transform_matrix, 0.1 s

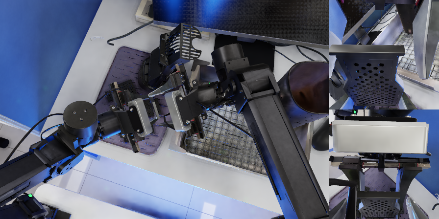R 328 63 212, -37 84 -40, 72 53 45, 69. L 338 88 168, 67 -67 -32, -74 -54 -41, 51. Camera 165 -1 771, 28 9 -96, 29 -96 -1
right matrix: -0.586 0.721 -0.370 0.328 0.124 0.531 0.838 0.063 0.801 0.445 -0.401 0.212; gripper: 0.069
left matrix: -0.102 -0.736 0.669 0.338 -0.503 -0.542 -0.673 0.088 0.858 -0.405 -0.315 0.168; gripper: 0.051

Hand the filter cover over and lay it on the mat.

right matrix: -0.588 0.722 -0.364 0.329 0.126 0.526 0.841 0.061 0.799 0.449 -0.400 0.214; gripper: 0.070
left matrix: -0.088 -0.735 0.672 0.337 -0.521 -0.541 -0.660 0.091 0.849 -0.408 -0.335 0.163; gripper: 0.036
